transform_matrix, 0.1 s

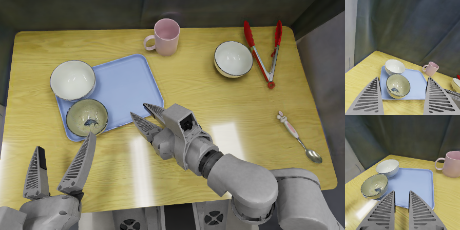R 443 97 104, 62 56 -55, 57 -80 -17, 35. L 355 255 179, 93 -1 -37, 12 -94 32, 119. Camera 273 63 640, 28 -9 -96, -8 -99 7
right matrix: 0.537 0.575 0.618 0.443 0.213 -0.801 0.560 0.097 0.817 -0.169 -0.552 0.104; gripper: 0.035
left matrix: 0.351 0.120 0.929 0.355 0.343 -0.939 -0.009 0.255 0.871 0.321 -0.371 0.179; gripper: 0.119

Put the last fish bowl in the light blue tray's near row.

right matrix: 0.568 0.457 0.685 0.427 0.136 -0.873 0.469 0.066 0.812 -0.173 -0.557 0.102; gripper: 0.036
